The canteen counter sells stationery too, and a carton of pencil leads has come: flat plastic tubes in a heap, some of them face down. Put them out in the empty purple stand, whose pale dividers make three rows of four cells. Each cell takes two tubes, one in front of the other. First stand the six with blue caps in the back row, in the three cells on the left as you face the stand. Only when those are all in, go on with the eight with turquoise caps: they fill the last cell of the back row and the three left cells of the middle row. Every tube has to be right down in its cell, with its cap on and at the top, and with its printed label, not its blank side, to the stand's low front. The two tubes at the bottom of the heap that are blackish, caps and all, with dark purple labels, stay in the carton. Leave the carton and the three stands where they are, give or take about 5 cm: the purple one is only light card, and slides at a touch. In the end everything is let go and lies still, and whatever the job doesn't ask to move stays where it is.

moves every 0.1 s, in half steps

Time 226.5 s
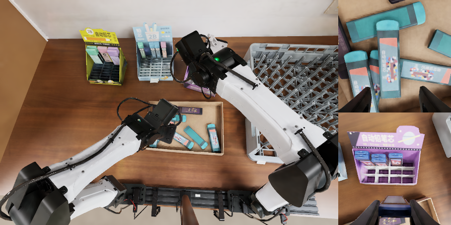C568 R523633338519579559593504464030 L484670298516594530592496462044

R516496521507504493490 L505494516503492510500
R513494515505504493490 L503494516503494508500
R513494511505502493490 L503494514505496506500
R513494511505502493490 L503494512503498506500
R513494509505502493490 L503494510
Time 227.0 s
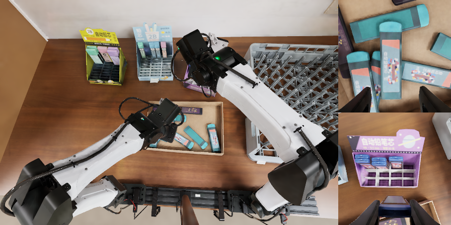C568 R523633339519578559593505463030 L485670299513594530593499465044

R513494509503502492490 L503496510
R513496507503502494490 L503498506
R509496505503502494490
R506498503
hold
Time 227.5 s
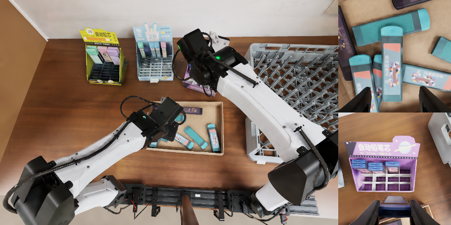C568 R525632340522576561593503463030 L485669300511594531594501465044

hold
hold
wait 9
R501512510 L508502499500516502500
R504522522 L514504499499532506500
R511538537 L520506498499546508500
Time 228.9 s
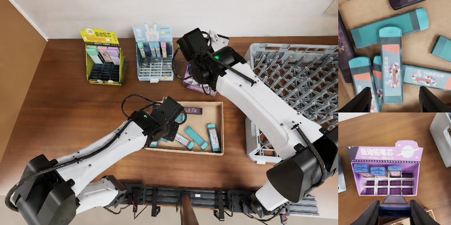C568 R525633343522575562593504462030 L486670300511595530591503459044

R518552547494498499490 L524506498499554508500
R519562553492498499490 L524506496499558508500
R517568553492496499490 L526504498499560508500
R509546533492494501490 L520504496499546506500
R509538529494494503490 L520504496499546506500
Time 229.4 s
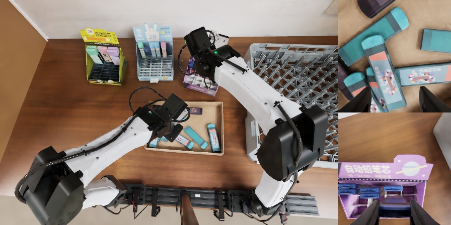C568 R529644354524576560592502461030 L489671301514596526575507434044

R507536537498494504490 L520506494497548508500
R505530528 L524506496497554508500
R503524510494496501490 L524506496497558508500
R498508500 L524506494499560508500
L526506494499560508500
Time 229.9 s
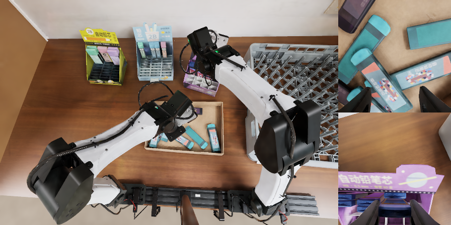C568 R530649358523576561593503462030 L493672301514597520551510415044

L526506494497560508500
L524506496497560508500
L524506496497560506500
L524506494499562506500
L526506494497562506500
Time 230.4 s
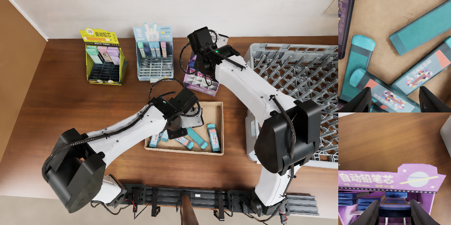C568 R529649358521577560593503463030 L497673301512598514519511402044

L526508494497562506500
L526508496497560506500
L524508494497560506500
L524506494497560506500
L524508494497560506500
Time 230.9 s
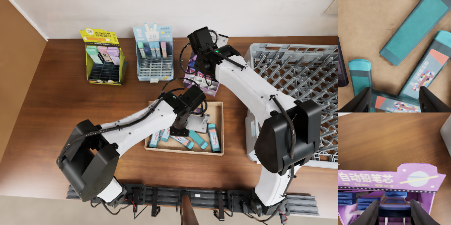C568 R529649357521577560593503463030 L501674301510599509484510402044

L524508494497560506500
L522508494497560508500
L522508496497560508500
L522510496497560508500
L518512498497558508500
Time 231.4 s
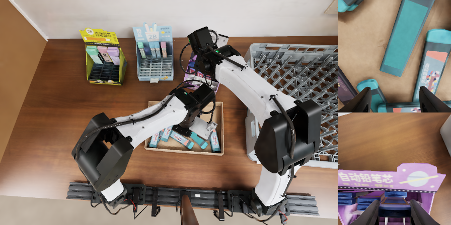C568 R529649357521577560593503463030 L506675301505600504451506413044

L516512497499558508500
L512514499499552508500
L510518499499544506500
L506522499498530504500
L502524498498518502500
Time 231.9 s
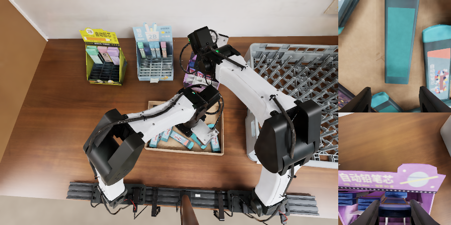C568 R529649358521577560593503463030 L508678300501600502431502428044

L502522496498512502500
L500524496498508500500
L500526496
L497526494
L493524491
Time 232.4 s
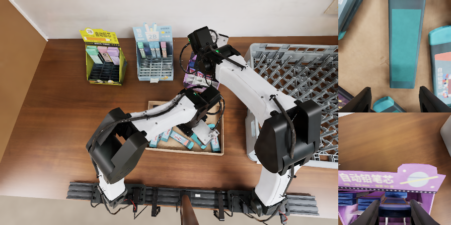C568 R529649358521577560593503463030 L509679301502600503429504430044

L491522489496504502500
L491520489
L489520489496504502500
L491516489496502502500
L495510494
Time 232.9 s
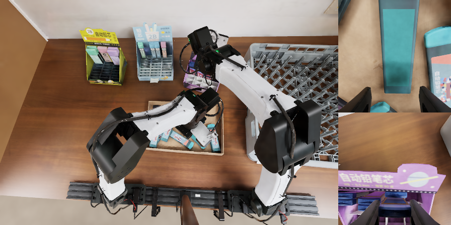C568 R529649358521577560593503463030 L508682300501600502428502430044

L498504496
hold
hold
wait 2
R500506500500498498490
R500510500498496496490
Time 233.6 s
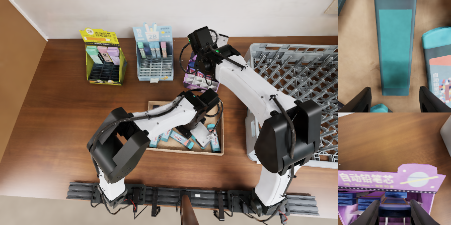C568 R529649358521577560593503463030 L508682300501600502428502431044

R500510500498496496490
R500510500
R500510500
R500510500
R500510500
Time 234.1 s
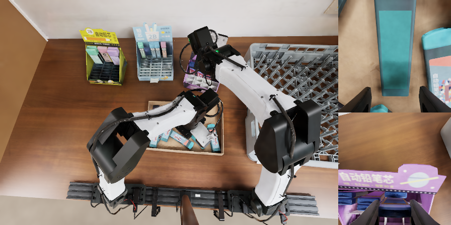C568 R529649358521577560594502465030 L508682300501600501428502431044

R500510500
R502508500
R502506498
R502506498
R502506498
R502506498
R502506498
R502506496
R502506496
R502504496
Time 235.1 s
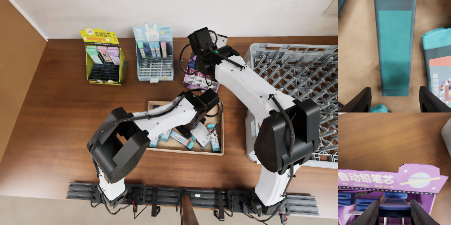C568 R529650358521577560594501465030 L508682300501600501428502431044

R500502498
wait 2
R500506500498500498490
R500512500
R500512500
R500516500496500498490
R498516500
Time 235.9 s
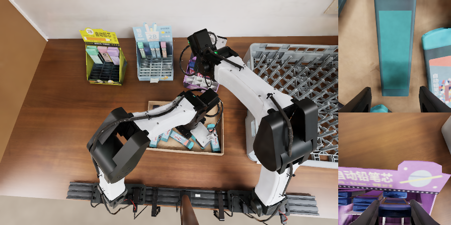C568 R530652358522578559594500465030 L508682300501600501428502431044

R498514502
R498508500
R500504500
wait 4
R498506500498500498490 L498504504
R498508500 L497508506500500502500
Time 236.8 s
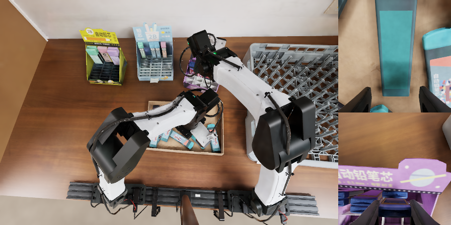C568 R530654358522578558594499465030 L508682300501600502428502431044

R498510502 L495512509
R500508500496500498490 L496518504498502504500
R500510500 L496524504496504504500
R500506502 L494524503496504504500
R500506502 L494528503497502506500
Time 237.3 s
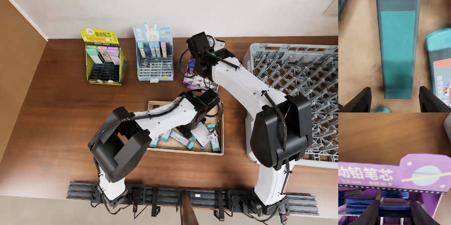C568 R530656358523579556594498465030 L509683300502600502427502431044

R500506504 L494530503497500506500
R500506504 L494528501497498506500
R501508506 L494522501497500506500
R501510506 L494516501
R501508506 L494516501
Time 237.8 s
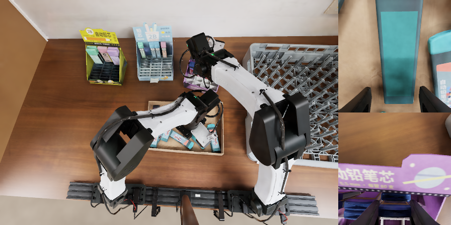C568 R530658358523579556594498465030 L509685300501600501427502432044

R500504502 L494516501
R500500502 L494516501
L494512503
L496504504
L498498504
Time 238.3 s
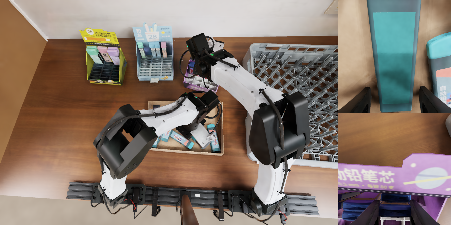C568 R530658358523580556594498465030 L508687300499600500427499431044

L501498506
L501498506
L501498506
L502496504
L502496504
L504496504
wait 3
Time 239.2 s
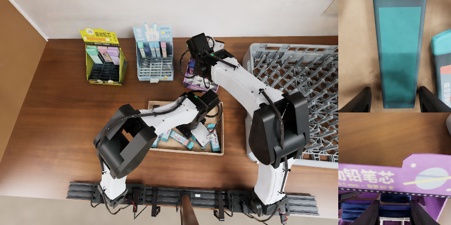C568 R530658358523580556594498465030 L508686301499600501427500431044

hold
R498498502500500500515
R498498502500500500515
R498496502502500500510
R496496500
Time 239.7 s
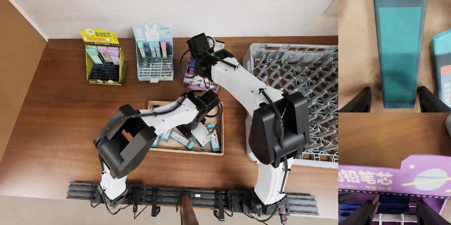C568 R530659359523580556594497465044 L508686301499600501427500431044

R496496500
R496496500
R496496500
R498496500
R493480493502500502500
R491464485504502504500
R487448467504504502500 L500500498500500500479
R484430453506504501500 L500500498500500500479
R483420449511492505517 L500500498500500500490
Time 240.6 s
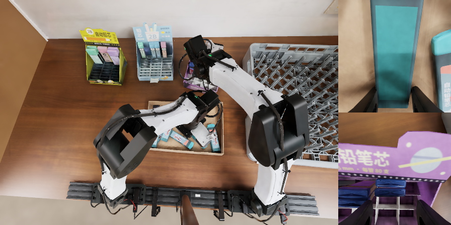C568 R529657354525581553594494465048 L508686301499600501427500431031

R494414452513484509517 L500500498500500500493
R518430452511472505508 L498492498500500498493
R528452455504458504500 L498484500500500498493
R534468457500448500500 L502472504502500498490
R542472458498444500500 L509458511503500494490
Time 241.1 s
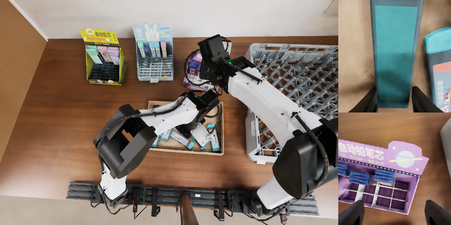C568 R533646348512577562598499482060 L507686300498600499427498432031

R536468459500440500500 L510448517507500491490
R528464457502436502500 L504444518505502491490
R522462456504434502500 L493442515505500493490
R518464456504432502500 L491438517505500491490
R510464457504432504500 L489446511503496486490
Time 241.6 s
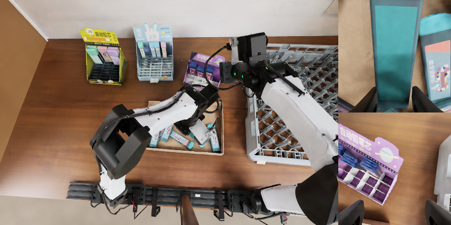C568 R544640344492576564599499514060 L506680302497600498427497432031

R506466453504432504500 L487454509500494480490
R495466450505432506500 L486460505498490476490
R489462451507430505500 L484466499496488474490
R482456455511430507500 L482470500493488472490
R476442462515430509500 L484470501493488470490
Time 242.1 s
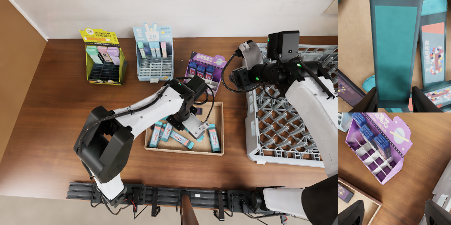C568 R548638337469579554588502548060 L501675304508600497433503426031

R469428467519432510500 L482472502493490468490
R465428469521432510500 L482472500493490468490
R459438470519434510500 L482474500493492468490
R457446470517434510500 L482474502493492468490
R451454472513436511500 L482474502493492467490
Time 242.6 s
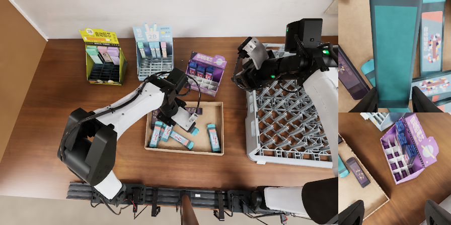C568 R544628331449575542564501576060 L496672307524597493441509419031

R449456472513436511500 L482476502493492467490
R444454475515438511500 L486474499495492466490
R440452475517438512500 L490474499495492466490
R437452474515438513500 L494472501495492466490
R431454472515436513500 L496472502495492466490
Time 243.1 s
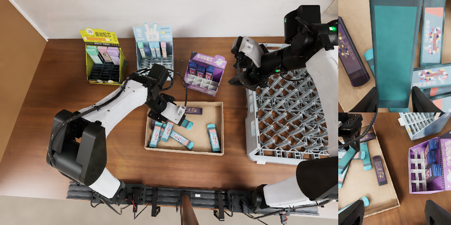C568 R537622326436574522534501594060 L491670310539591491450513414031

R429454474517438512500 L500472502495492466490
R431456474517440512500 L502472500495490466490
R435462474515440513500 L506472499497490466490
R440472477513442513500 L508472499497490466490
R449500487511458513500 L510470501495490466490
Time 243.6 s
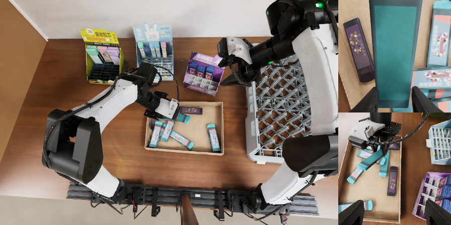C568 R527617322431572502499496600060 L489668313554584491459517410031

R455522490507474513500 L512468501493488467490
R461544491503486512500 L516470503493488467490
R463564487495492511500 L520472500491488467490
R466562477493496511500 L522476498489486467490
R467548473495498511500 L524478498489486467490
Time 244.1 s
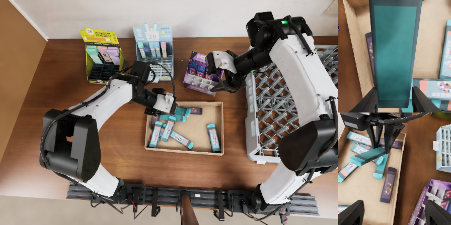C568 R522632325430571498490493599060 L492665316568573495469522408030

R475516470495498511500 L526480496485486467490
R481488470495500511500 L528478495485486467490
R486472473499500510500 L530478495483484467490
R486472473499500510500 L532482493481484470490
R486474475499500510500 L533480491479486470490
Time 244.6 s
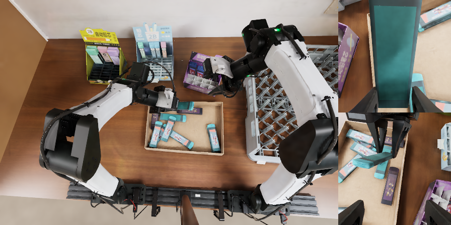C568 R521636324430571498490494599060 L497663319579561500481525405030

R486474475499500510500 L535480491479486470490
R486478481499500510500 L537480491477486470490
R491484487499500508500 L539482484475488470490
R493494495 L538484480475490470490
L536486481473492472490
